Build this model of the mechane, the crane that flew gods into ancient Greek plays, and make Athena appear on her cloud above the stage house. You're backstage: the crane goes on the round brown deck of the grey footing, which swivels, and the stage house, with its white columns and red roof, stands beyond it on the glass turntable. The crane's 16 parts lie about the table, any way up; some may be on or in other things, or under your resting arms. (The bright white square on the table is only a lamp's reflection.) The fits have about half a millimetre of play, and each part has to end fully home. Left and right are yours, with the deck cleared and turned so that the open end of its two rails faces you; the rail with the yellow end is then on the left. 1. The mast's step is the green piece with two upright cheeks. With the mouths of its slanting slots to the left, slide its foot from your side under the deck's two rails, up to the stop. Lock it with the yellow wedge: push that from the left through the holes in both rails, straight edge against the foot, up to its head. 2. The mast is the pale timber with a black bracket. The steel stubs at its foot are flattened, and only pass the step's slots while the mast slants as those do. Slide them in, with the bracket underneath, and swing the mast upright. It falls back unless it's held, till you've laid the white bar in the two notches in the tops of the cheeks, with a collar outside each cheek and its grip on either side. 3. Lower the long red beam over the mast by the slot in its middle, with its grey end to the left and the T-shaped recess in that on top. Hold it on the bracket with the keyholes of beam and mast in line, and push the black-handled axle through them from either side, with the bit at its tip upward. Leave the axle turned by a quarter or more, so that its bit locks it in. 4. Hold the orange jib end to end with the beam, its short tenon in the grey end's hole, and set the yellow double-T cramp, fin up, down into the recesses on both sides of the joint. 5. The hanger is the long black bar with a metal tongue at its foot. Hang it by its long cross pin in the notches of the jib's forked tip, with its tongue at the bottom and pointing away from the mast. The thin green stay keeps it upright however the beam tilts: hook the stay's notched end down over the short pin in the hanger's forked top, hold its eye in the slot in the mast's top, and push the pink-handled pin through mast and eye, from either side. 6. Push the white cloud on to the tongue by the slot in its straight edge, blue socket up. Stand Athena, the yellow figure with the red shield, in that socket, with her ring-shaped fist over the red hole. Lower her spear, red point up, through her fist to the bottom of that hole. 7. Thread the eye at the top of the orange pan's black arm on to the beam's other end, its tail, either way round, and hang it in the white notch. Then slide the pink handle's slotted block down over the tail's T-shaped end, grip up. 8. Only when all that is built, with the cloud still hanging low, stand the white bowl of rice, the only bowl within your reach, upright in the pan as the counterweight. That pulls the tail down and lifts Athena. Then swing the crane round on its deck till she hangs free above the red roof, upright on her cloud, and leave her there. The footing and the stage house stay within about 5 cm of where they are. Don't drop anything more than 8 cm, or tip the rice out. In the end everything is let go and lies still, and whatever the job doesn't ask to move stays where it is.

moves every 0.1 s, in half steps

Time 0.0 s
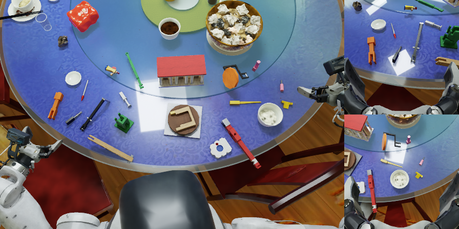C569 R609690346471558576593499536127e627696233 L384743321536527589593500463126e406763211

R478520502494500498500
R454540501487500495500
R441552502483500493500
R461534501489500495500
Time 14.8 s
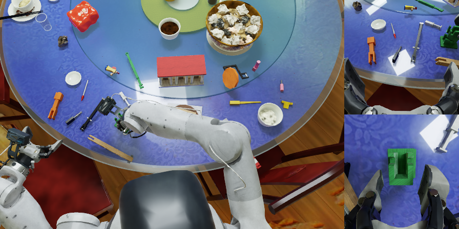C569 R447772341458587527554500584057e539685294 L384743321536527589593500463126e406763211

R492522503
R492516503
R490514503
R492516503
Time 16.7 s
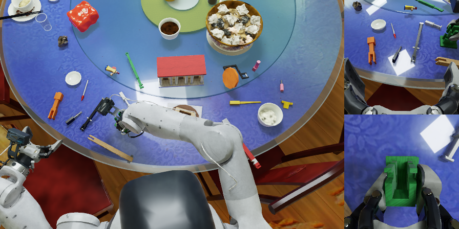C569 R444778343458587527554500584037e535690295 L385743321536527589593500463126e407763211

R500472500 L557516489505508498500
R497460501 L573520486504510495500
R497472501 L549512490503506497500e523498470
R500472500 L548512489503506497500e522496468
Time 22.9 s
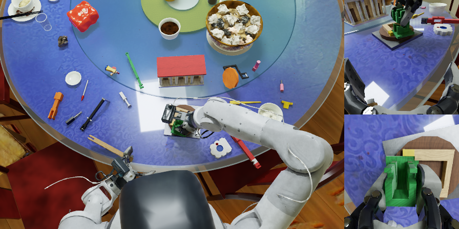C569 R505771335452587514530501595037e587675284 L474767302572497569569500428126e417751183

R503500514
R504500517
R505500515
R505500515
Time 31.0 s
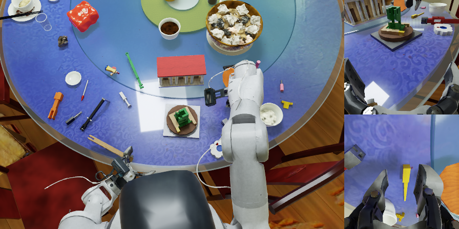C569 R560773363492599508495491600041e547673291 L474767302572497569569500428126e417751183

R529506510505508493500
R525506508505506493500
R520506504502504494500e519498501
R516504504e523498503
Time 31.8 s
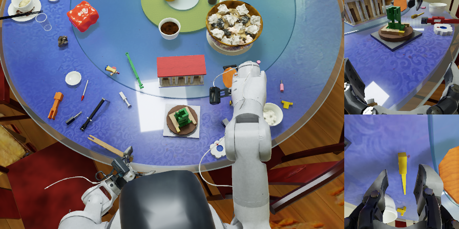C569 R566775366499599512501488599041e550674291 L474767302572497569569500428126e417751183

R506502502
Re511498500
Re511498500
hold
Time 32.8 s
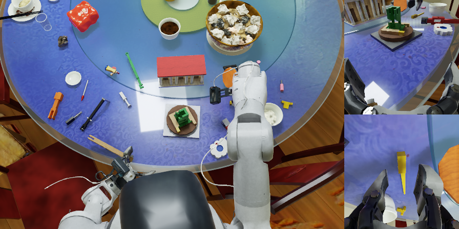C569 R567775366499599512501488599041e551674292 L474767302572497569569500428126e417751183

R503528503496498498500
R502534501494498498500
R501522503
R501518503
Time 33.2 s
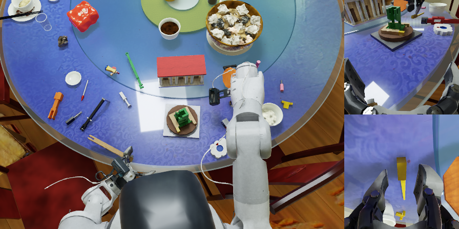C569 R567780367500600510500490600041e551678294 L474767302572497569569500428126e417751183

R502516501
R502516501
R502514501
R501514503e513508505
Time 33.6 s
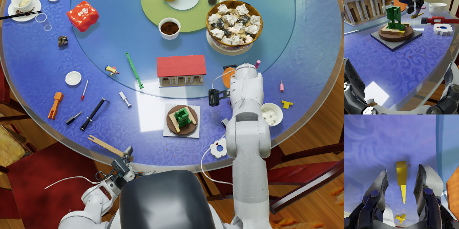C569 R567783367500600510500490600041e551680295 L474767302572497569569500428126e417751183

R501514503e514508503
R497512501
R498508499500500500460
R500504500500500500460
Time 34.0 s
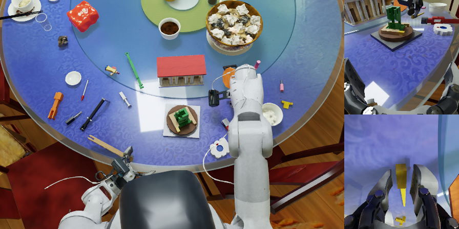C569 R567785367500600510500490600021e553680295 L474767302572497569569500428126e417751183

R500502500500500500473
R500502500500500500486
R500502500500500500486
R500502500500500500486
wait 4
R500484500 L491514475
R500468500 L482528449497498501500
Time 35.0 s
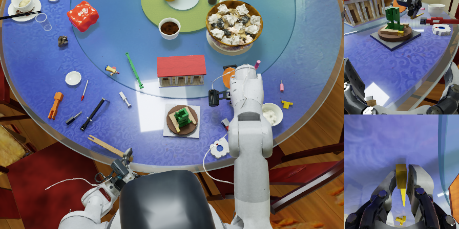C569 R567784367500600509500491600015e553680295 L474768299572496569569501428126e416749181

R499460502 L479538446494498504500
R499460502 L461512480495498507500
R500460500 L441488508494498508500
R499458502 L431474521496498509500
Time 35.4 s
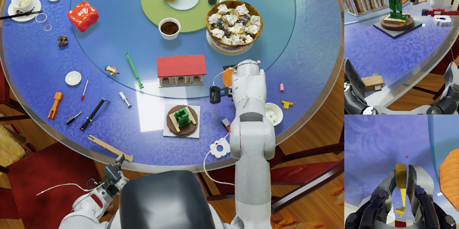C569 R567776367500600509500491600015e552676293 L465769296571502570570500429126e412743177

R497472501 L455484514499498508500
R476480486500496500490 L456484517499498508500e462486508
R455480468498492499490 L444480520495498507500e448480511
R442476461500490500490 L434478523495498511500
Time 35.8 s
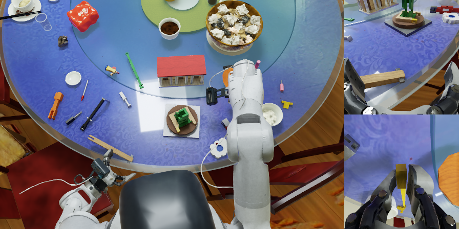C569 R562772363500600509497491600015e550671290 L454765300570507571571501430126e405740179

R462482476e494468478 L458486513499500508500
R463484474498494499490e500470478 L454486512499500508500
R451482467497494501490 L441482513494498508500e453468509
R441478461499492502490 L427482515495496511500e443458511
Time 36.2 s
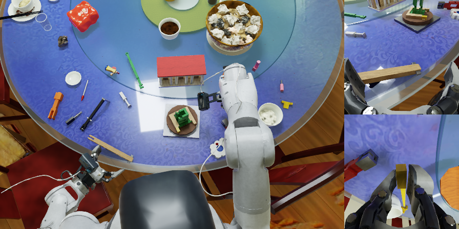C569 R553769357500600508492492599015e547665285 L443761303569512571572503430126e399736180

R465484475500494500490 L456490508497498507500
R463486474498494499490e506476481 L456506491497498507500
R452488465498492499490e505472476 L444512473497498507500
R435486458499490502490 L431516467494496508500e485444479
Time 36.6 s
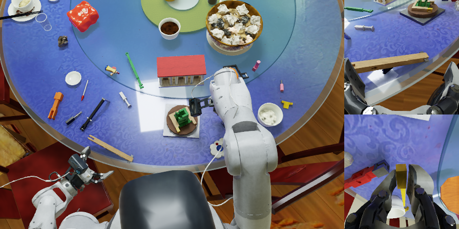C569 R544767351500600507488493599015e546661281 L433762300567517572572505431126e395730179

R461490473500494500490 L454510479495498507500e478452491
R463494474500494500490e509484484 L468518467
R453494466500492500490e511482483 L465522453500500500500
R436494456497490501490 L456532445
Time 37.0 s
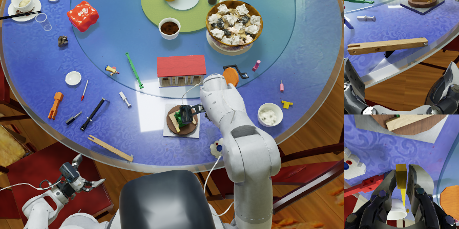C569 R535766345500600507483493598015e545657277 L426765292568519571572506431126e395724176

R461494473498494499490 L471520466e501474487
R463498474500492500490e512490492 L507512477504500491500e497484497
R452498465500492500490e517488490 L538508477509506484500
R435498454497490503490 L547514474508504481500
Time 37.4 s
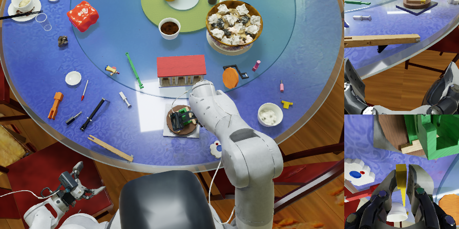C569 R525766338499600506478494597015e545655275 L428768287570511571571504430126e396722174

R439500458497490501490 L556502490509504482500
R443502459499490497490 L568496504510504480500
R445502460499490497490e512496498 L573490511512504481500
R465500475500492500490e535500510 L551492508507504488500e493516512
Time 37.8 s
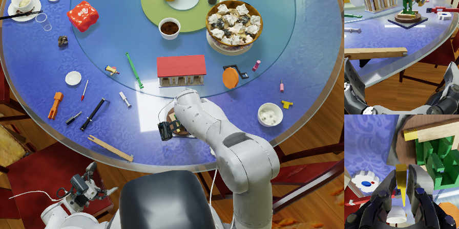C569 R515767331500600506472495596015e542654273 L440767287572498570570500428126e398728175

R455504468498492504490 L520494504e485498509
R447510461498492499490 L504498500
R440510456498490499490e498506506
R445512460500490500490e509510515
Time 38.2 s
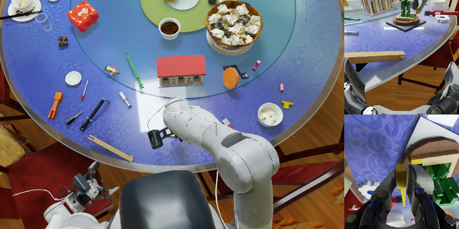C569 R505769324500600505467495594015e542655274 L442767288572497569569500427126e397728176

R439518453497490503490
R441520454496488500490
R444522458498490499490e490520520
R443522459501490498490e498526527
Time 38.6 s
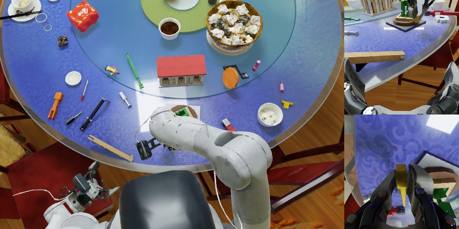C569 R493773316500600504460496592015e540658276 L442767288572497569569500427126e397728176

R438522455496490500490
R438520472497492501490
R445516491500494500490e484536528 Le492492503
R453512498500494500490e499540534 Le492492503
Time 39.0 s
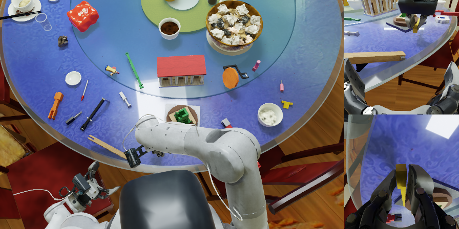C569 R483777311500600503456497590015e536664281 L442767288572496569569500428126e396727177

R457510495497496503490
R476504496
R484500507e509524521
R486498514e515530528
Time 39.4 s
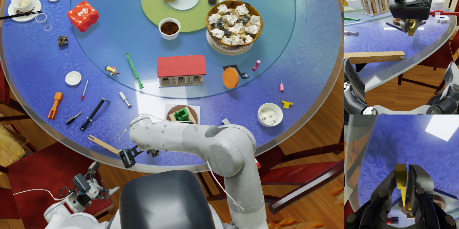C569 R478778312500600503455498589015e536669285 L442767288572496569569500427126e396727177

R482500512
R485500509
R489498511
R489498511e509524519
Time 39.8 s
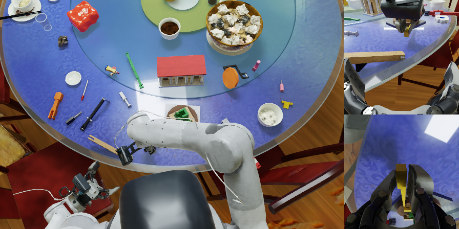C569 R475778314500600502455498589015e537672287 L442767288572496569569500427126e396727177

R491498511e514528523
R486500507
R491498505
R497498503
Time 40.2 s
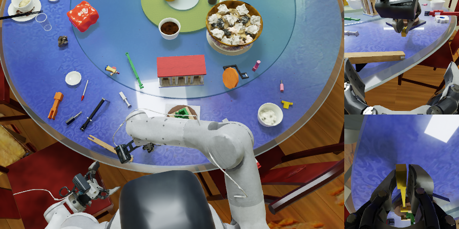C569 R474778315499600502455498589015e538676290 L442767288572496569569500427126e396727177

Re506508507
Re506508507
hold
hold
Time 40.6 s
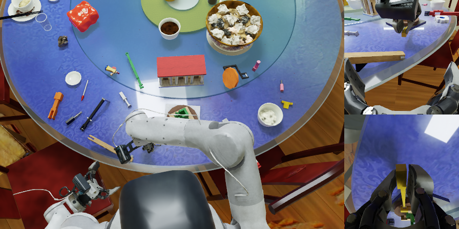C569 R474778315499600502455498589015e539677291 L442767288572496569569500427126e396727177

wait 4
R503500497502496501490
R507500494501492503490
R509500495
R509500499
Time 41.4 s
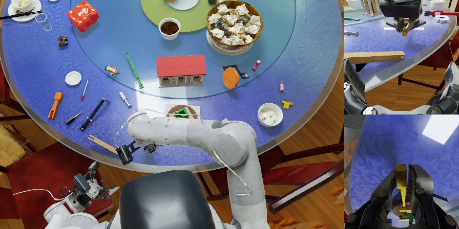C569 R475778315498600503452497588015e541676291 L442767288572496569569500427126e396727177

R508502501e517514511
R508502501e518518514
R509504499
R511502500
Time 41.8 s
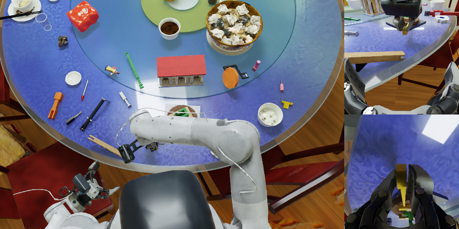C569 R477778316498600503452496588015e544678293 L442767288572496569569500427126e396727177

R510502502
R512502503
R515502506
R514502503
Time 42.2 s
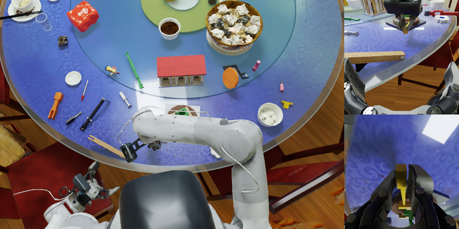C569 R479778318498600503452497588015e546678293 L442767288572496569569500427126e396727177

R512502503
R514502503
R514502503
R512502503
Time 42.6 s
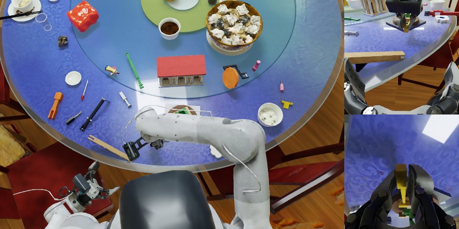C569 R481778319498600503452497588015e547678293 L442767288572496569569500427126e396727177

R514502503
R513502505
R513502505
R512502503
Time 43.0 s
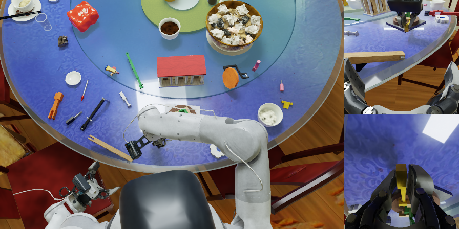C569 R483778320498600503452497588015e549678293 L442767288572496569569500427126e396727177

R514502503
R514502503
R513502505
R511502505
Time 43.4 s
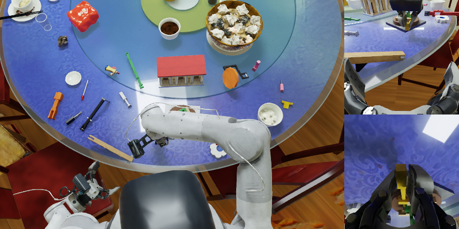C569 R485778321498600502452497588015e551678294 L442767288572496569569500427126e396727177

R513502505
R515502506
R515500506
R513500505
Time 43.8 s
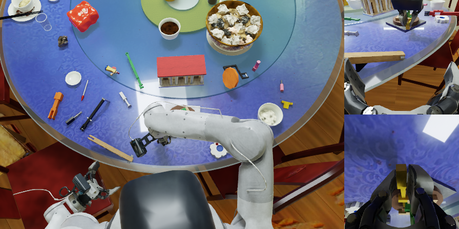C569 R487778322498600502452497588015e553678294 L442767288572496569569500427126e396727177

R513500505
R513502505
R514502508
R514500508
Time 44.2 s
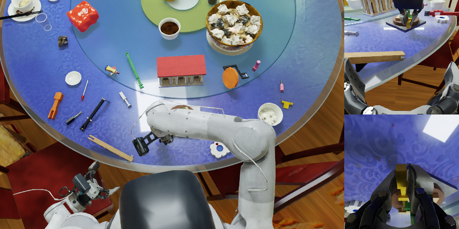C569 R490778323498600502452497587015e554678294 L442767288572496569569500427126e396727177

R514500508
R512502507
R514502508
R514502508
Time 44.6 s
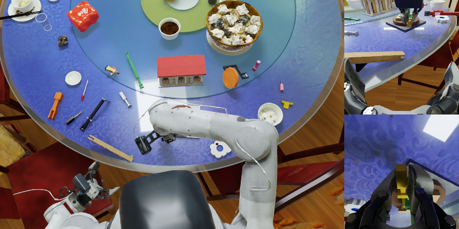C569 R492778325498600502452497587015e556678294 L442767288572496569569500427126e396727177

R514502508
R515502506
R514502508
R514502508
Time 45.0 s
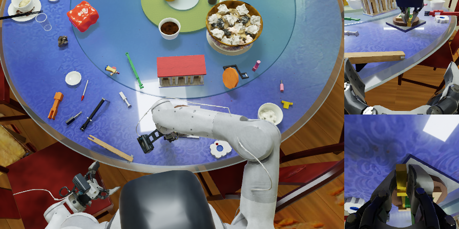C569 R494778326498600502451497587015e558678294 L442767288572496569569500427126e396727177

R516502509
R500500500
R500500500
hold
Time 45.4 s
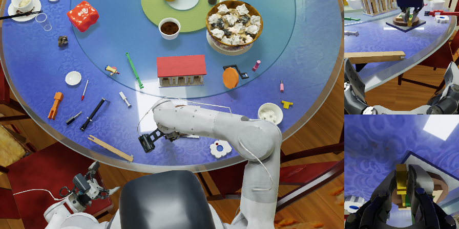C569 R495778326498600502452497588015e558678294 L442767288572496569569500427126e396727177

hold
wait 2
R500500500501500503490
R506500502
R510500506
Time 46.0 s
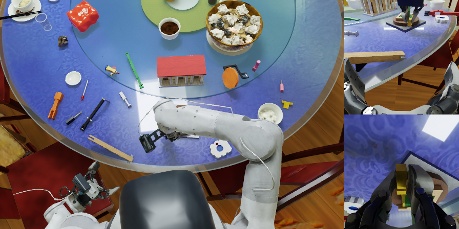C569 R495778326497600503452496587015e559678294 L442767288572496569569500427126e396727177

R512500507
R514500508
R517502511
R517502511
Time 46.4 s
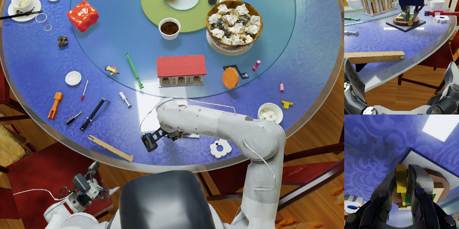C569 R497778327497600502451496587015e561678294 L442767288572496569569500427126e396727177

R510500508
R505500504
R503500503
R503500503
R503500503
R503500503
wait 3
R501500503500500500516
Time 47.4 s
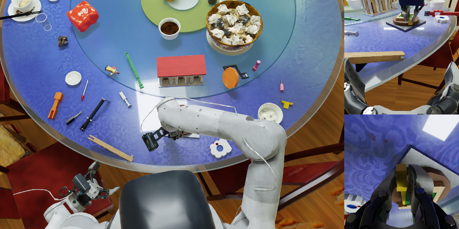C569 R498778328497600503452496587016e561678294 L442767288572496569569500427126e396727177

R501500503500500500516
R500500500500500500513
R499502493
R499502493
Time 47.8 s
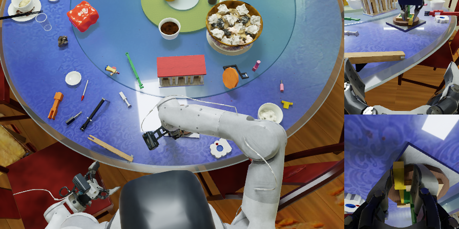C569 R498778329497600503452496588029e561678294 L442767288572496569569500427126e396727177

R499502493
R497502492
R497502492
R499502493
R499502493
R498502495
R498502495
R498502495
R498502495
R498502495
R498502495
R498502495
R498500495
R499500497
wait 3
R500478500 L502494520501508513500
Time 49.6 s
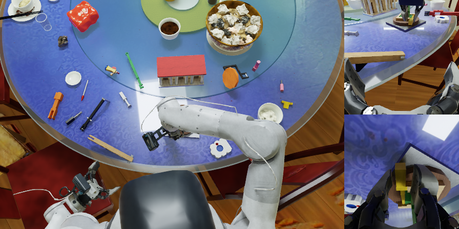C569 R498777328497600502452496587029e562678294 L442767288573498568568501427126e394727178

R501458498 L506488539503518525500
R501446503 L506476550508524529460
R501446503 L505478552507524531460
R501466503 L505478552507524531460e427482578
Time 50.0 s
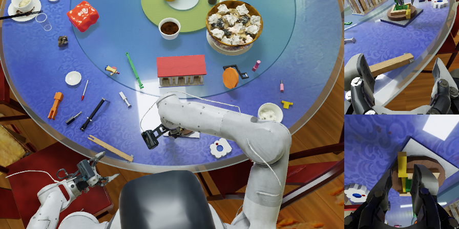C569 R498768328497600502451496587029e562673291 L443764297582513556554515417089e384728189

R500486504 L505476552508524529460e423468587
L506484550505524530460
L504488549505522530469
L503488551505524530485
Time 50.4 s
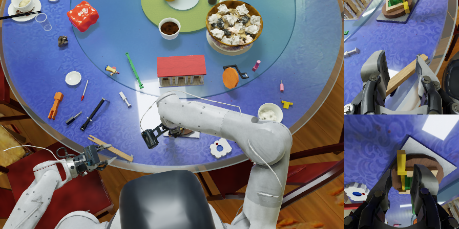C569 R498768328497600503451496587029e562672291 L444761307586529542535527410040e372721207

L504492549505524530495e448428611
L503498551505522530500e455402620
L504504547502524531500
L502504548504524532500
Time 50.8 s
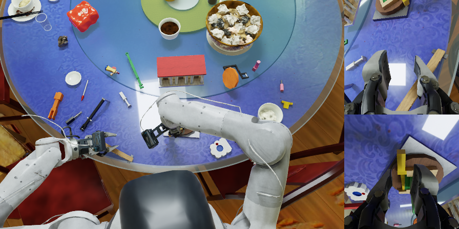C569 R498768328497600503452496587029e562672291 L446759318585545529514535407037e365700233

L496508546503524534500
L495516543500524537500
Re507508503 L502510548502522533500
Re509508504 L504506549505524530500
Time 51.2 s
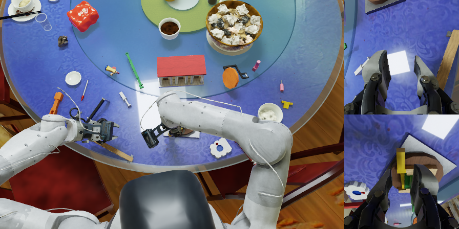C569 R499767328497600503452496587029e563673291 L446761327575564517489537408037e374675257

R497502497 L505506552505524530500
L504508554505522530500
L505506552505524530500
L503506551503524529500
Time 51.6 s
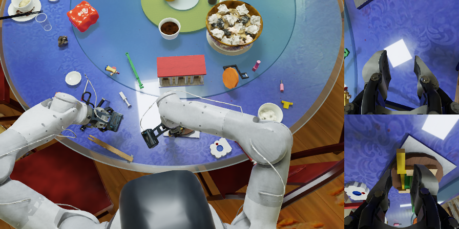C569 R498767328497600503452496587029e563673291 L447763337562578506465534413037e386669271

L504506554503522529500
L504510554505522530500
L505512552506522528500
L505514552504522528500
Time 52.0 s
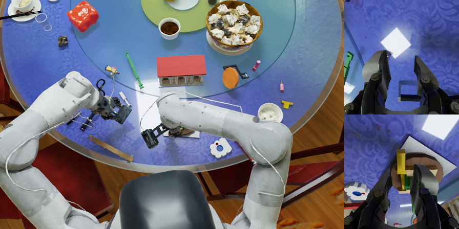C569 R498767328497600503452496587029e563673291 L447765347544590500445527421037e400667283

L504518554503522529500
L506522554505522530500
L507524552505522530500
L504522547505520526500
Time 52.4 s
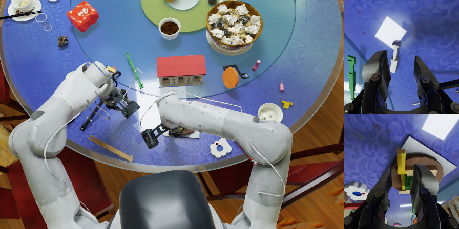C569 R498767328497600503452496587029e563673291 L448770357524597497428515433037e415670292

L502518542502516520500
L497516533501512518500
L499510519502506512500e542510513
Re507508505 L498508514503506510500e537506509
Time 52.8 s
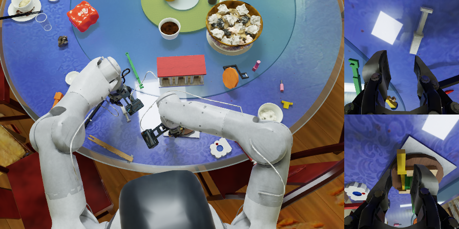C569 R498767328497600503452496587029e563674291 L449772362513599496421508439037e425674296

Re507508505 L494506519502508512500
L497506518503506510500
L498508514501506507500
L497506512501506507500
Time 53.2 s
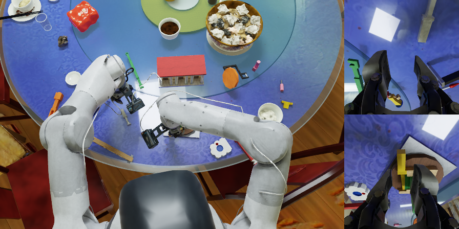C569 R498767328497600503452496587029e564675292 L448774365507600497418504443037e430676298

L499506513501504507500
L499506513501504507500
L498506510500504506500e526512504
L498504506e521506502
